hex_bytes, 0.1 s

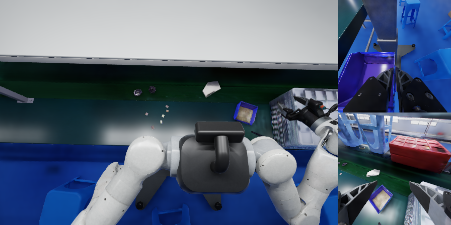R 556 737 253, -26 57 78, 94 -3 33, 80. L -94 1058 -64, 59 81 0, 0 0 -100, 3. Camera 1030, 1 96 26, 100 -1 0

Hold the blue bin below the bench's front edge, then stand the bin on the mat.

8008008008008008000007E7800838800800800FFF
